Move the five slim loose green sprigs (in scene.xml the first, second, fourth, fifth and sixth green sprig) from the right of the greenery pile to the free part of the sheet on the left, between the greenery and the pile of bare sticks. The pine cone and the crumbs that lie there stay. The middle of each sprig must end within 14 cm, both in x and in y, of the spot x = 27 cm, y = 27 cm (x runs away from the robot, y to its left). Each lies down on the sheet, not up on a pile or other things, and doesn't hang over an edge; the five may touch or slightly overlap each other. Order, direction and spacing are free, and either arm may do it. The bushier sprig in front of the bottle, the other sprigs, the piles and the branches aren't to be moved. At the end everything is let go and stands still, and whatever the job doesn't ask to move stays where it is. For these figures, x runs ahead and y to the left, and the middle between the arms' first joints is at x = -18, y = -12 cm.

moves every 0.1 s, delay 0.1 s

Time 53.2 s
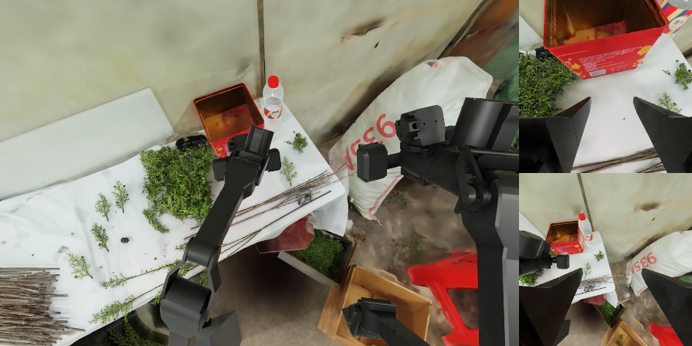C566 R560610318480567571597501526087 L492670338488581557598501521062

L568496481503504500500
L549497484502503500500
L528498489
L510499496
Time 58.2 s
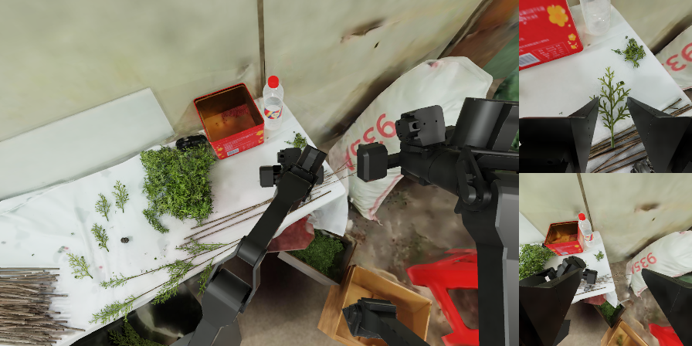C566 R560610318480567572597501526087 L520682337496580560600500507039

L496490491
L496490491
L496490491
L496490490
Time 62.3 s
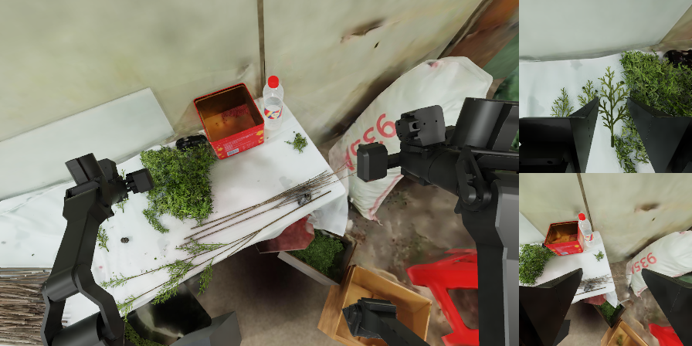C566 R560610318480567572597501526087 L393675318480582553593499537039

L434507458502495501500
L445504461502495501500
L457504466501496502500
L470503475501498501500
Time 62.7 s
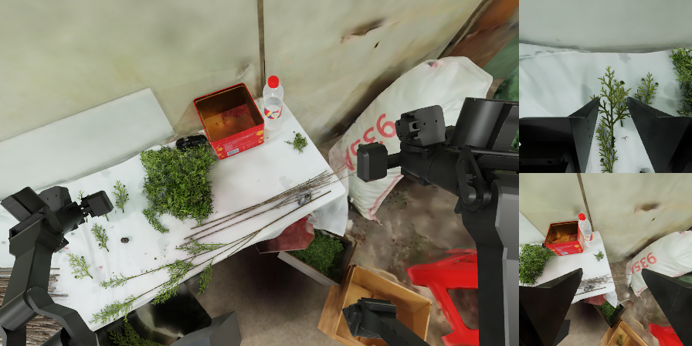C566 R560610318480567572597501526087 L368677302475580554590498544039

L484502485
L494500494
hold
hold
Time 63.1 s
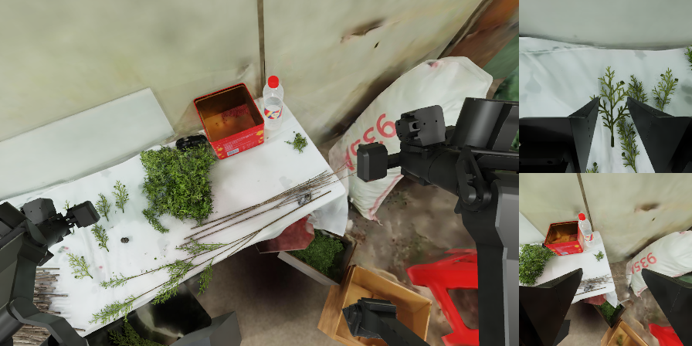C566 R560610318480567572597501526087 L362678296474580554589498546039

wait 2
L497503503
L495506506
L494507507
L494508507
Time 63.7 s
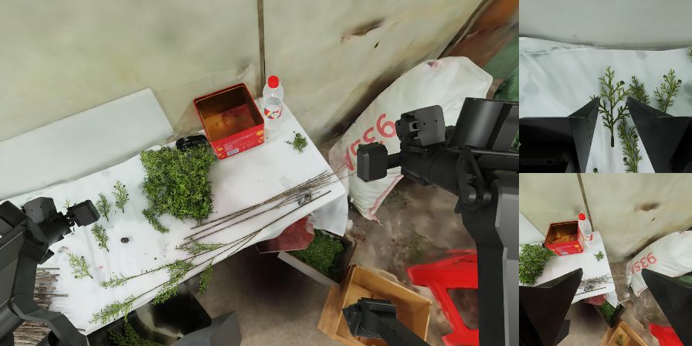C566 R560610318480567572597501526087 L360679297474580554589498545039

L494508507
L494509507
L495509507
L495510506
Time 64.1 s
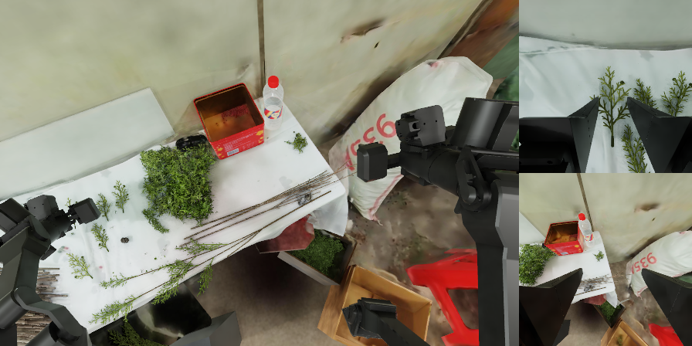C566 R560610318480567572597501526087 L358682299474580554589498545039

L497511505
L497511503
L498512502
L499512501
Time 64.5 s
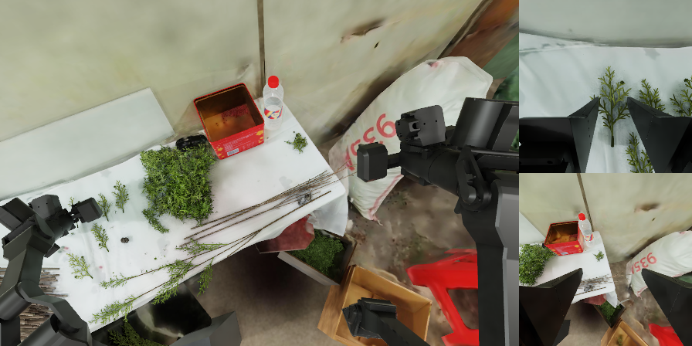C566 R560610318480567572597501526087 L357687301474580555589498545039

L500510500
L500509500
L500505500500499501515
L500502500500499501515
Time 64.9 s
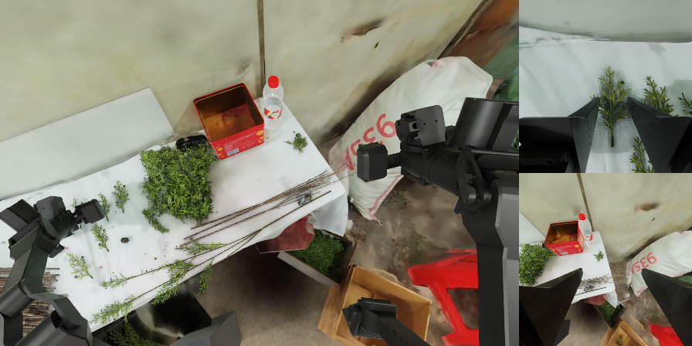C566 R560610318480567572597501526087 L357690301474580555589499545041

L501499500500500500509
L500494501
L500489500
L500487499
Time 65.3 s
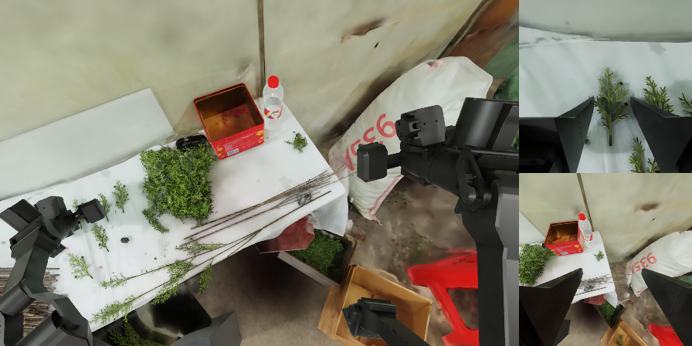C566 R560610318480567572597501526087 L357690302473580554589499545053

L501486499500500500516
L502485498500500500516
L503486497500500500507
L503486496
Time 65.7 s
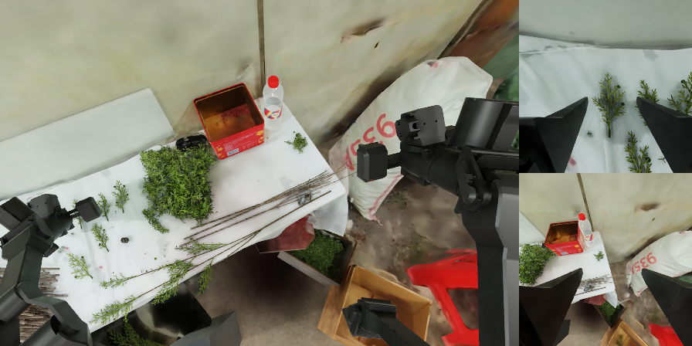C566 R560610318480567572597501526087 L357684301473580554589499545070

L504488495
L506489495
L506488495
L505488495
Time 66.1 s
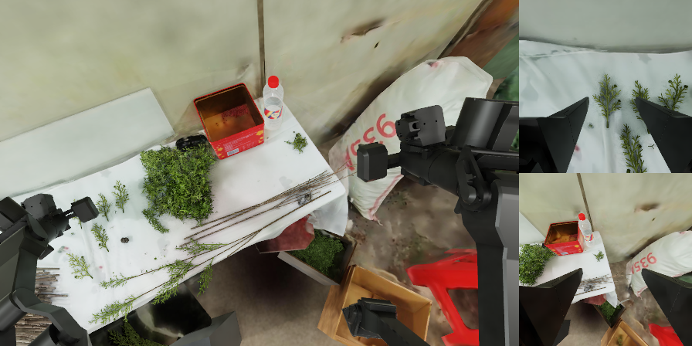C566 R560610318480567572597501526087 L359679299473579555589499546069

L505488494
L505489494
L505488494
L506488495
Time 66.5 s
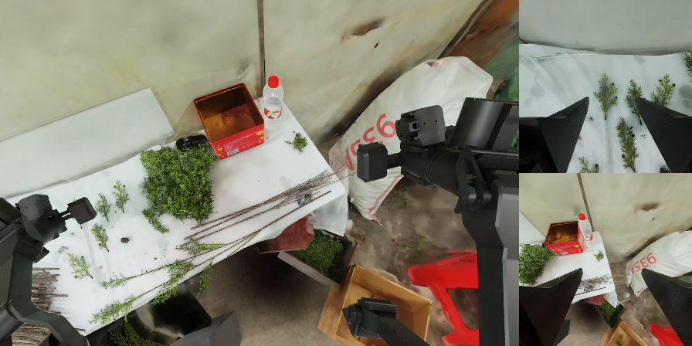C566 R560610318480567572597501526087 L361674297473579555589499546069

L504493497
L501498499
hold
hold
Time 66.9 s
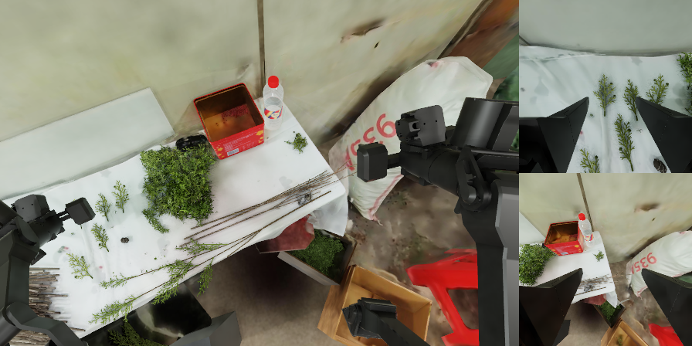C566 R560610318480567572597501526087 L362671296473579555589499546069

hold
hold
hold
hold
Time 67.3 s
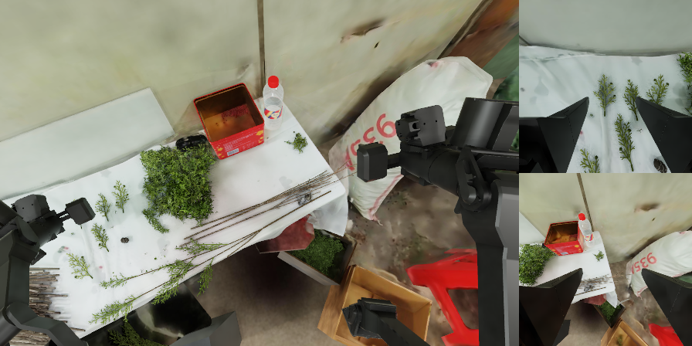C566 R560610318480567572597501526087 L362672296473579555589499546069

hold
hold
hold
hold
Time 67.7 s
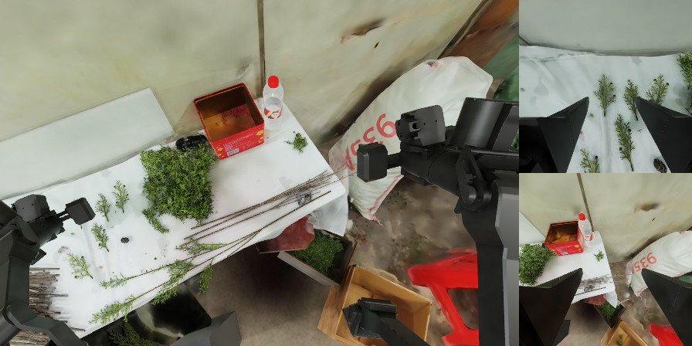C566 R560610318480567572597501526087 L362672296473579555589499546069

hold
hold
hold
